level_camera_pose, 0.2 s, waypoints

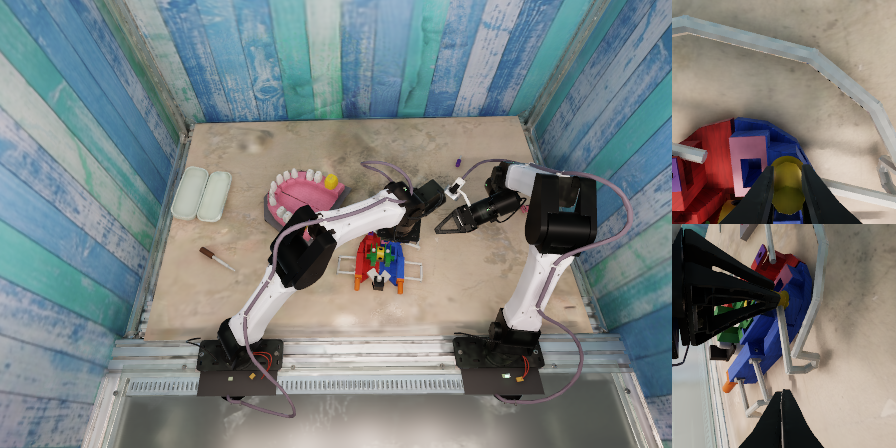R 252 849 473, -85 50 -16, 36 79 50, 0. L 141 875 474, 3 96 26, 99 1 -16, 15. Camera 924, -2 86 50, 100 2 0
R563712368415550484536579550000 L535719368503596526599501484015

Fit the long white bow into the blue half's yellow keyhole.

L535719368501596527600501492000
